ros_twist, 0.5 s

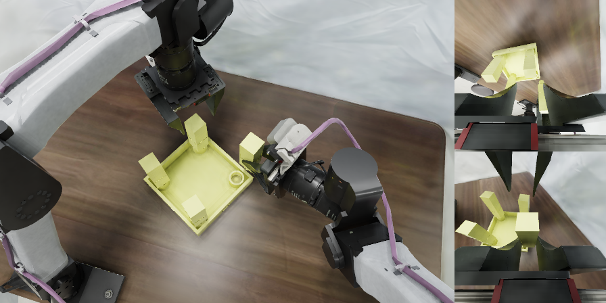R 299 -2 126, 39 89 -22, 92 -39 3, 30. L 329 115 165, 4 4 -100, 78 -63 1, 62. Camera 83 -15 683, 36 10 -93, 27 -96 0

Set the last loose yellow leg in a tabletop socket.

right_twist: {linear: {x: -0.003, y: 0.017, z: -0.002}, angular: {x: 0.05, y: -0.01, z: 0.04}}
right_gripper: {position: 0.000}
left_twist: {linear: {x: -0.009, y: 0.010, z: 0.004}, angular: {x: 0.06, y: -0.05, z: 0.35}}
left_gripper: {position: 0.062}
